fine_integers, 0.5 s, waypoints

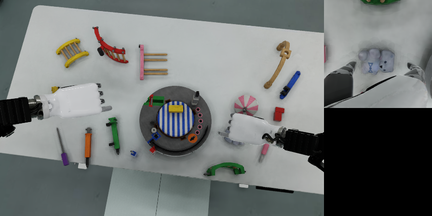R 347 -217 -16, -2 3 -100, 15 99 3, 86, tips -27 114 207, -27 209 204, -39 127 163, -60 130 156, -82 134 150. L 361 212 111, 3 -9 -100, 27 -96 10, 61, tips 27 103 189, 28 197 197, 37 127 148, 58 132 142, 80 136 135. Camera 184 -1 773, 29 4 -96, 9 -100 -1
34736,-21677,-1633,-2306,-31136,-505,8597,-2654,11367,20715,-2663,20939,20438,-3896,12739,16307,-6031,13028,15610,-8158,13384,15034,36144,21180,11094,30192,4125,340,6107,2736,10349,18918,2774,19687,19744,3690,12700,14815,5838,13203,14153,7955,13603,13492

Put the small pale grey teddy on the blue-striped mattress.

34753,-21719,-2513,-2261,-31200,-516,6599,-2652,11559,20685,-2814,20441,20753,-3894,12739,16302,-6031,13028,15610,-8158,13384,15032,36168,21194,11102,30202,4146,325,6564,2743,10435,18925,2779,19662,19751,3688,12700,14811,5838,13203,14153,7955,13603,13492
